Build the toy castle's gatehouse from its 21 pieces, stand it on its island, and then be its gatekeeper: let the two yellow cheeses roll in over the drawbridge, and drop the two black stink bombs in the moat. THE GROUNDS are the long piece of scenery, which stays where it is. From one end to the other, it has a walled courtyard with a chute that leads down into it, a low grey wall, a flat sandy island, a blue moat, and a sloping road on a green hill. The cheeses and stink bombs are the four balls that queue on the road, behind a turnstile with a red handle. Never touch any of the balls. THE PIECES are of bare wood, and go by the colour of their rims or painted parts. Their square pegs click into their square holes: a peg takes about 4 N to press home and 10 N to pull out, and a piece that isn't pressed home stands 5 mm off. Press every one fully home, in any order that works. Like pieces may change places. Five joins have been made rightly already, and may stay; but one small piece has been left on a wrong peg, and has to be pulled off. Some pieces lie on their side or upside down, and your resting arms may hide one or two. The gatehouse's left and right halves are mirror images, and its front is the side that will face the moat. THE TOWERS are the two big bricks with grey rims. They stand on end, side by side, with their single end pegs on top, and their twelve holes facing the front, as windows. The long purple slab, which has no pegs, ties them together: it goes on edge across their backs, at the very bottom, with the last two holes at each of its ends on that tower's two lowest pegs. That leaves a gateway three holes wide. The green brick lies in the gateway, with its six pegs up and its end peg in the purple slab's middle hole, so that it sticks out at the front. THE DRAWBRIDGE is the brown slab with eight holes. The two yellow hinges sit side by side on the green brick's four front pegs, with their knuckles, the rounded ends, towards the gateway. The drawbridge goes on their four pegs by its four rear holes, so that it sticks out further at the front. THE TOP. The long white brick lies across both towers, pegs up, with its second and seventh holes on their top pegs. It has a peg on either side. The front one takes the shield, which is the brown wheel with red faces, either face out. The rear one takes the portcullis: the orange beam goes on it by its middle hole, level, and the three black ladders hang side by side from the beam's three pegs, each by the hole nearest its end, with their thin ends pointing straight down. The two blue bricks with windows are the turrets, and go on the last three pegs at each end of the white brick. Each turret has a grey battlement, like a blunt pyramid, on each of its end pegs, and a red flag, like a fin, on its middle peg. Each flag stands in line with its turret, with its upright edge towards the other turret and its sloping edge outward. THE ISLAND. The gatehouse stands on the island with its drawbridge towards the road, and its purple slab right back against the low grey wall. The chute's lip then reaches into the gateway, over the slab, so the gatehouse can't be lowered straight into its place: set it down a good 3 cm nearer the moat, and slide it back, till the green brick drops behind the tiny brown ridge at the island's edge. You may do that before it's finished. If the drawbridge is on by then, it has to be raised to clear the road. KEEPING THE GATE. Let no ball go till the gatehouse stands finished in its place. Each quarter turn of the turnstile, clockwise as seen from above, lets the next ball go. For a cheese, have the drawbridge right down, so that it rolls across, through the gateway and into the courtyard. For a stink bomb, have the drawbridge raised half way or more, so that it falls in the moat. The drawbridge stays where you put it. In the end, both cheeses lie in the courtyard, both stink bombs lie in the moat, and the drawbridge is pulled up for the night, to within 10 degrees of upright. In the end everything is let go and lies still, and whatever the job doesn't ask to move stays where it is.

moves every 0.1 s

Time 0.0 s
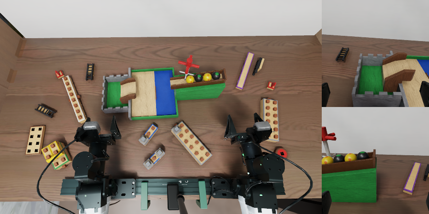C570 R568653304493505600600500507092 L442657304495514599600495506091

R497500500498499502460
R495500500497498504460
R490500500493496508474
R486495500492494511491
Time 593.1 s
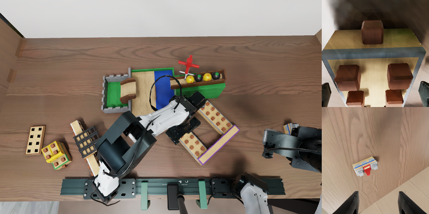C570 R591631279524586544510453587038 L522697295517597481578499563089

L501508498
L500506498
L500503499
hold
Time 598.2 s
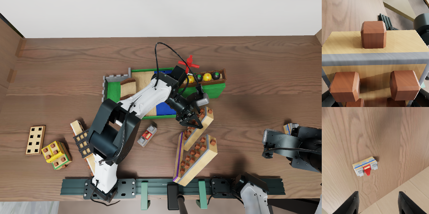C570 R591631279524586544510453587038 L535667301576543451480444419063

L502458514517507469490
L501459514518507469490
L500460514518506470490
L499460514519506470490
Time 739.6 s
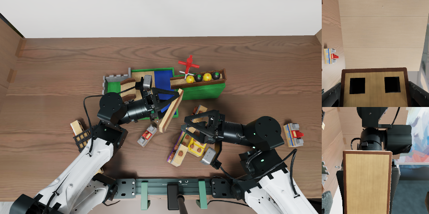C570 R512623288402499519501400498089 L510627309596500528500400500063

R500512504498504499500
R500512504498504500500
R500512503498504500500
R500512503498503499500
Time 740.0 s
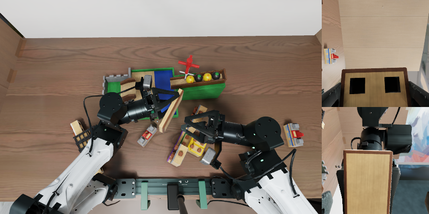C570 R512623288402498520501400497089 L510627309596500528500400500063

R500511503497503499500
R500510503498503499500
R500510503498503499500
R500510503498503499500
R500510503498503500500
R500510503498503500500
R500510503498503499500
R500511503497503499500
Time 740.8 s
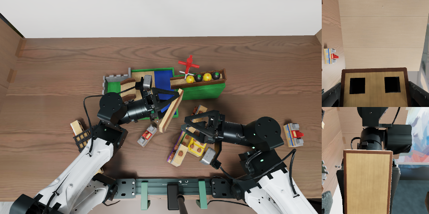C570 R512623288402498520501400497089 L510627309596500528500400500063

R500511503497503499500
R500510503498503499500
R500510503498503499500
R500510503498503500500
R500509503498503500500
R500510503498503499500
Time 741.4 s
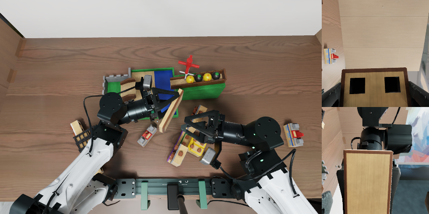C570 R512623288402498520501400497089 L510627309596500528500400500063

R500511503497503499500
R500510503497503499500
R500510503498503500500
R500510503498503500500
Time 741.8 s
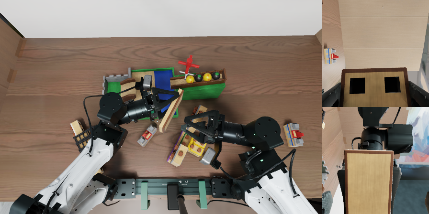C570 R512623288402498520501400497089 L510627309596500528500400500063

R491510505498501500500
R485511506497500499500
R485511506496500499500
R487505507
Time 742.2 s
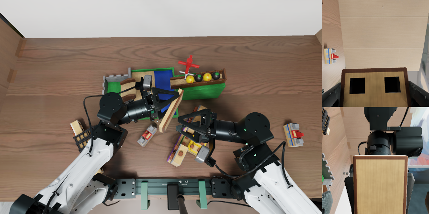C570 R508627289401501516499400502089 L510627309596500528500400500063

R488499506501503501500
R489498506501503501500
R490496507501503501500
R491494507501504501500
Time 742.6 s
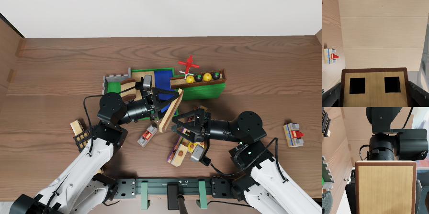C570 R505628289401501514499400502089 L510627309596500528500400500063

R491494506501504501500
R491494506502504501500
R493495507502504501500
R495494506502504502500
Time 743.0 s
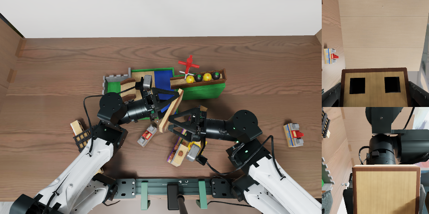C570 R502628290401502514499400503089 L510627309596500528500400500063

R497494505502504502500
R498495504501504501500
R499496504501504501500
R499496504501503501500
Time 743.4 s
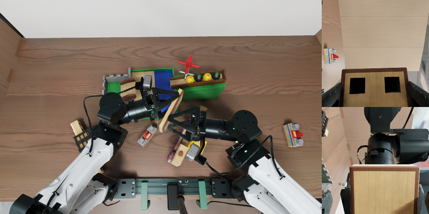C570 R502628290401501515499400502089 L510627309596500528500400500063

R499496504501503501500
R499496504501503501500
R499496504501503501500
R499496503501503501500
R499496503501503501500
R499496503501503501500
R499496503
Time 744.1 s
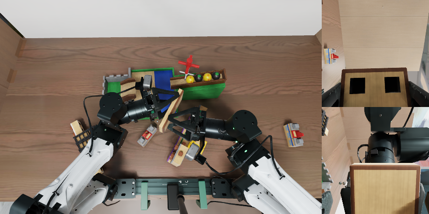C570 R502628291401501516499400502089 L510627309596500528500400500063

R499496502
R499496502
R499496502
R499496502
R499496502
R499496502
R499496502
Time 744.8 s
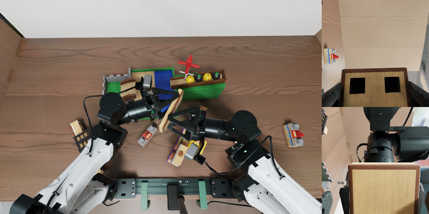C570 R502627291401501517499400501089 L510627309596500528500400500063

R500497501
R500498500
R500498500
R500498499
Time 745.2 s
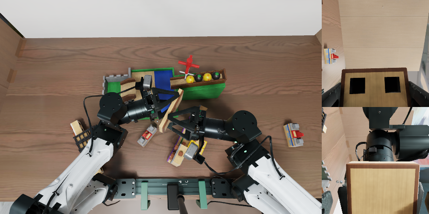C570 R502627291402501518500400501089 L510627309596500528500400500063

R500498499
R500498499
R497498501
R495497502500502501500
R495498502
R498500503
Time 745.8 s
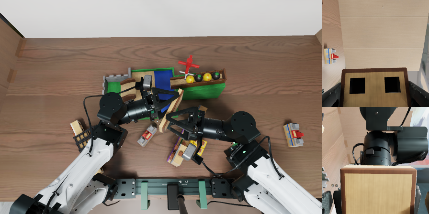C570 R500626291402500518500400500089 L510627309596500528500400500063

R499501503
R500501502
hold
hold
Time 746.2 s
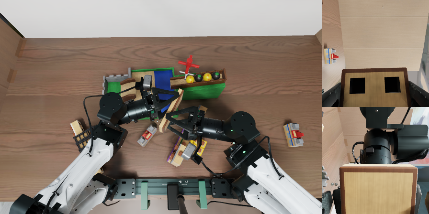C570 R500626291402500519500400500089 L510627309596500528500400500063

hold
R500501501499500500460
R500501501499500500460
R500500501499500500482
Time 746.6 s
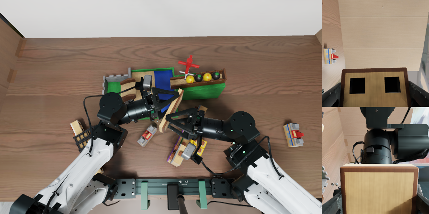C570 R500626292402500519500400501063 L510627309596500528500400500063

R500500501499500500488
R500500501499500500488
R500500501499500500488
L500500500500500500528
L500500500500500500528
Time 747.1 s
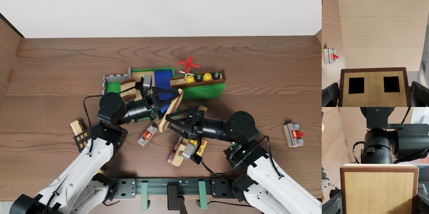C570 R500627292402500519500400501063 L510627309596500528500400500080

L500500500500500500517
hold
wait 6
R504503496498501498490 L493500498
R508507494496502497490 L486500496
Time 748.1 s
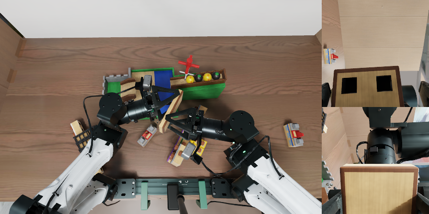C570 R501628291402502519498400505063 L509626308596499528500400499089

R514507491493504496490 L476501492
R517509491490506496490 L467503491
R519507493486509496490 L469505490
R518504494483510496490 L473505489498503501500
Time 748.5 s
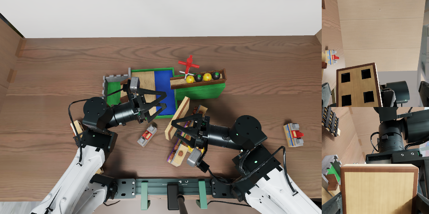C570 R506630287403512523492402519063 L500625306595499531499400498089

R517499496480511497490 L484505491497503501500
R516490497481512499490 L493505494498503501500
R516486497480513501490 L497505496498502500500
R515486497480514501490 L497505499
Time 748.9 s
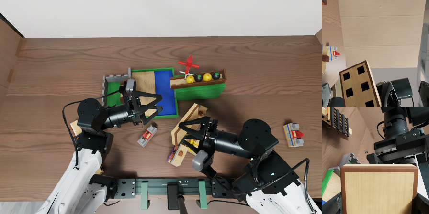C570 R511629284407522529492409542063 L498625304596499528500400498089

R515487497479514501490 L497505500
R514487497478515501490 L497503501
R514488496478515501490 L497503501
R514488495478515502490 L497503501
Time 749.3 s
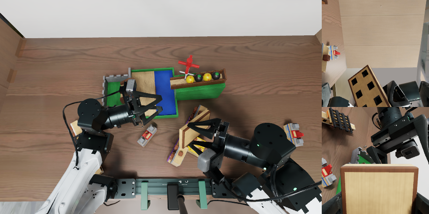C570 R516625281412531537498422562063 L498626304596499528500400498089

R514490495479515502490 L497503501
R514490494479515502490 L497503501
R514492494479515501490 L497503501
R515493495479516501490 L498503501
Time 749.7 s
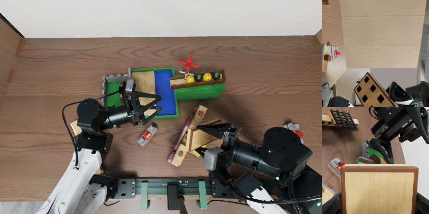C570 R521622278418541541508438578063 L497626305596499528500400499089

R514496496480516501490 L499502500
R513499498479517501490
R512503499479517499490
R512505501479517498490
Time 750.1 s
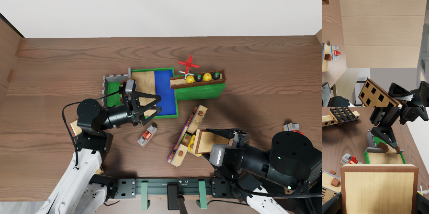C570 R526621276426551544521456587063 L497626304596500528500400499089

R511508503479518497490
R511511505480518497490
R509516507480518495490
R508519508481517494490
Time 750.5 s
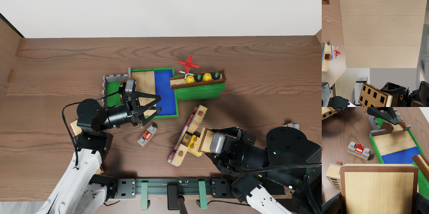C570 R530624276436564543534474590063 L497626304596500528500400500089

R505525511481516492490
R504530512481516490490
R502537513482513488490
R502541513484511487490
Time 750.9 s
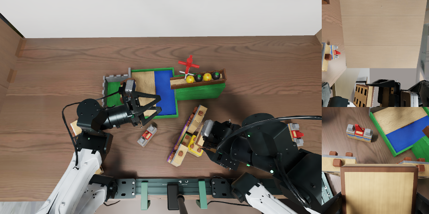C570 R530633280450578537545487588063 L497626304596500528500400500089

R502534509488508490490
R503540504488506489490
R503549502487504488490
R503554502487503487490
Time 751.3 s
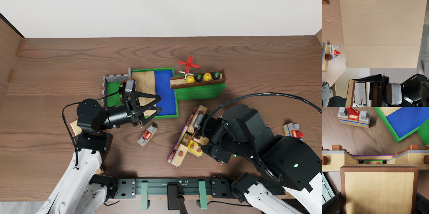C570 R530644283461587529549493587063 L497626304596500528500400500089

R504555501487501487490
R505556498487500487490
R505550496489499489490
R507548495491498490490
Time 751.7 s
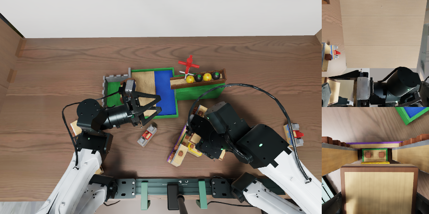C570 R531658285471594519550498587063 L497626304596500528500400500089

R507545493492497491490
R508540492493497492490
R507536493495497494490
R506531493497498496490
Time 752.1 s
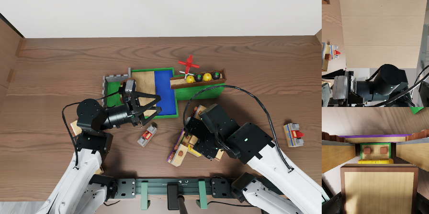C570 R531667284475596515549499587063 L497626304596500528500400500089

R506530493497498496490
R506527492497498496490
R506523493497498496490
R506522492497498496490
